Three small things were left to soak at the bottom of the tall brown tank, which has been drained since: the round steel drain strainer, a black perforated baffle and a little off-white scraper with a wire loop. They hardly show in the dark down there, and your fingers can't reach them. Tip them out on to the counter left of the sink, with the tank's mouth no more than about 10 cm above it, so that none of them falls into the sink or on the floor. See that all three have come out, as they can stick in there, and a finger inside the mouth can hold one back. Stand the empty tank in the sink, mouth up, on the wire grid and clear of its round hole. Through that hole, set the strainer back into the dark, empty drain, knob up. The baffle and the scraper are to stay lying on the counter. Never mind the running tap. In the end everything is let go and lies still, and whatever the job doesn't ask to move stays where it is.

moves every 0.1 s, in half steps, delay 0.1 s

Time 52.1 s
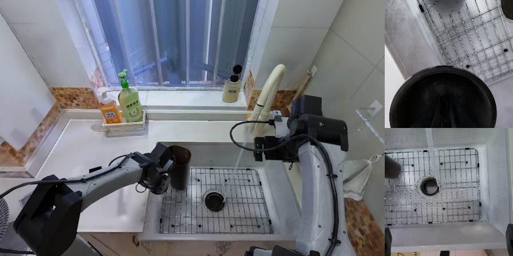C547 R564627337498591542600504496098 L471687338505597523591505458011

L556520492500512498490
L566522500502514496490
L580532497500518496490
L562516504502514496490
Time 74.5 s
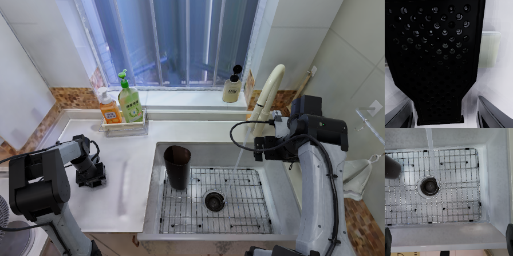C547 R564627337498591542600504496098 L401700348501600498594500534055

L492502499498502502460
L492498499498500502460
L496498500498500502463
L496498502498500502463
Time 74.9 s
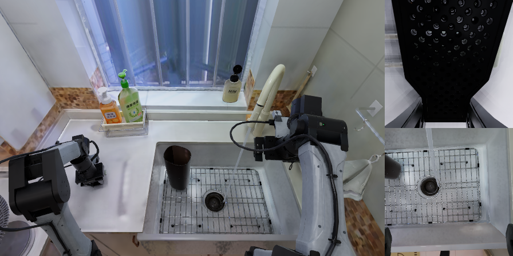C547 R564627337498591542600504496098 L401700348500600498594501534038

L496498502498500502463
L496498502
L500472494
L503448488
L510446467
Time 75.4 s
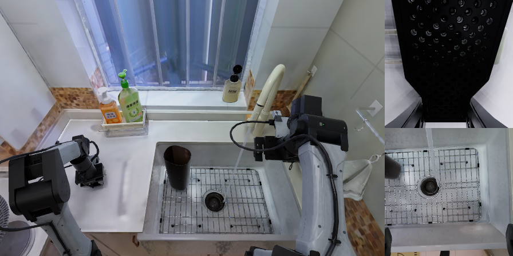C547 R564627337498591542600504496098 L401699346501600495594501534038

L513450461510500503490
L517460451510500503490
L515474457
L510494471
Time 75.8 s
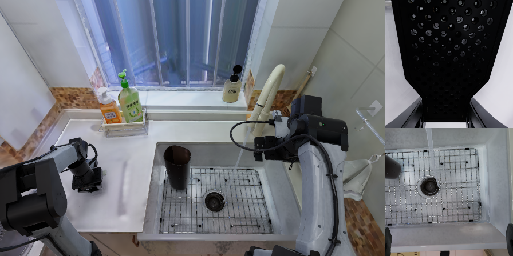C547 R564627337498591542600504496098 L404694338501600496594501534038

L507504482
L505508488
L503504492
L502496498506500504490
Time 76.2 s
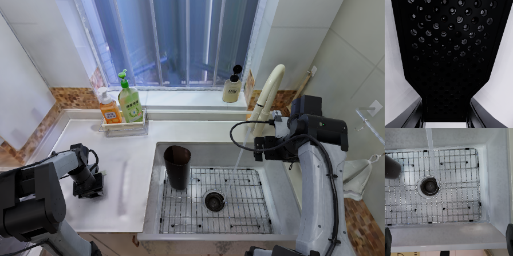C547 R564627337498591542600504496098 L406697333501600495594501534038

L500496500506500504490
L498498504506500504490
L498502506506500504490
L498504506
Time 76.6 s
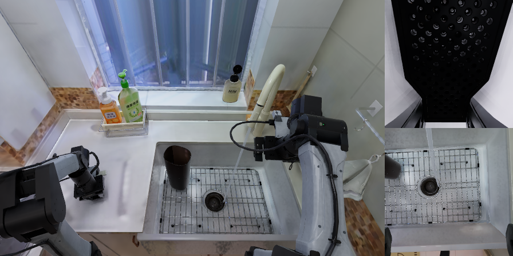C547 R564627337498591542600504496098 L406699333501600495594501534038

hold
hold
hold
hold
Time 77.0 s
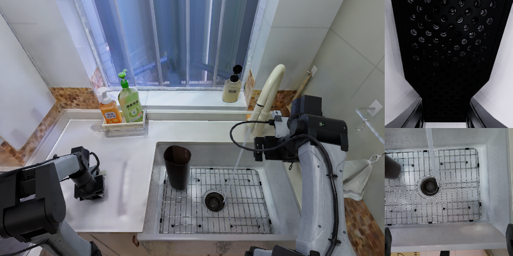C547 R564627337498591542600504496098 L406700333500600497594501534038

hold
L500498500502500502529
L500498500500500502529
L500498500500500500524
hold
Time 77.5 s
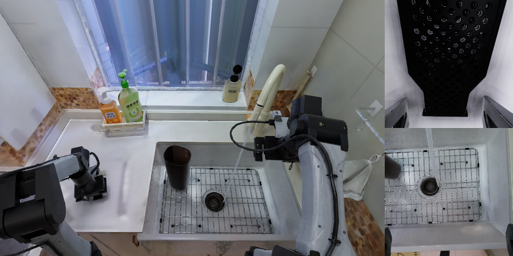C547 R564627337498591542600504496098 L406700333499600498594501534065

hold
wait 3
L502468500
L502438500
L497396514
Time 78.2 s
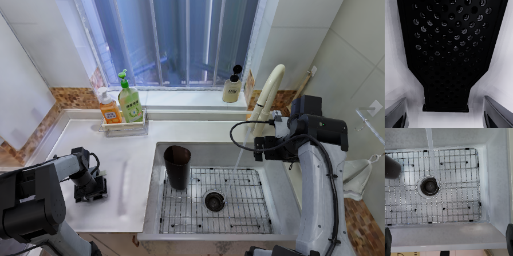C547 R564627337498591542600504496098 L407698330501600492594502534065

L490368533514500505500
L490378533516500505500
L492400527512500505500
L495440520508500503500
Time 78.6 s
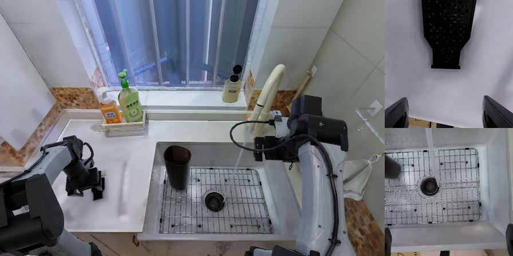C547 R564627337498591542600504496098 L406680332500600495594501534065

L495466518508500503500
L497478514506502502500
L497480512506500502500
L497480514506500502500
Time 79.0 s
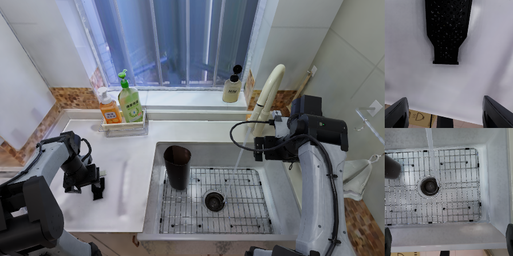C547 R564627337498591542600504496098 L406678332500600495594501534065

L497482514506500502500
L497482514508500501500
L497482512506500502500
L497482512506500502500
L497482512506500502500
L497482512506500502500
L497482512506500502500
L497482512506500502500
L497484512506500502500
L499488508
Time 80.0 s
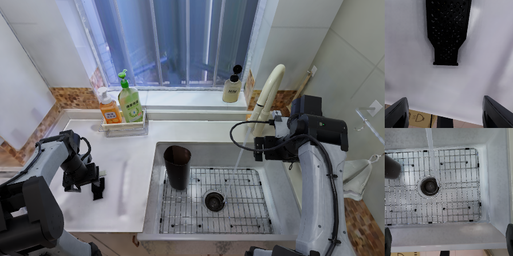C547 R564627337498591542600504496098 L405677334500600497594501534066

L500492504
L500496502
L500496502
L500496502
L500496502
L500496502
L502496502
L500496502
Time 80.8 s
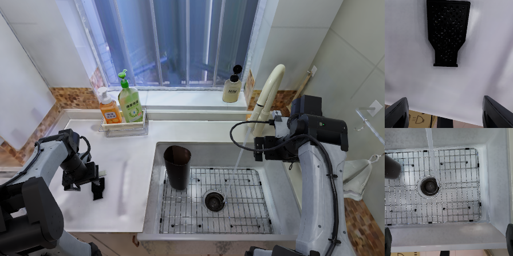C547 R564627337498591542600504496098 L405676334499600498594501534066

hold
hold
hold
hold
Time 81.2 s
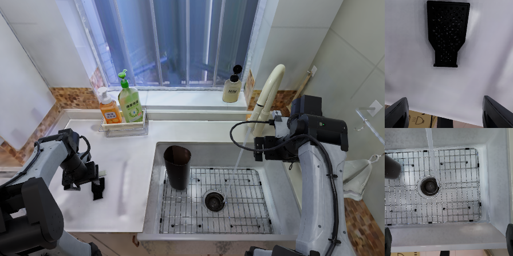C547 R564627337498591542600504496098 L405676334499600498594501534066

hold
hold
hold
hold
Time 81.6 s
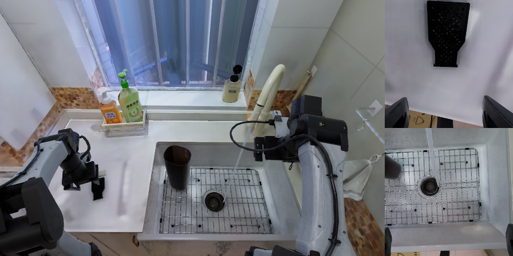C547 R564627337498591542600504496098 L405676334499600498594501534066

hold
hold
hold
hold
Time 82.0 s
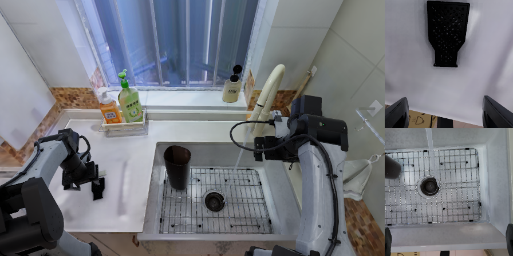C547 R564627337498591542600504496098 L405676334499600498594501534066

done
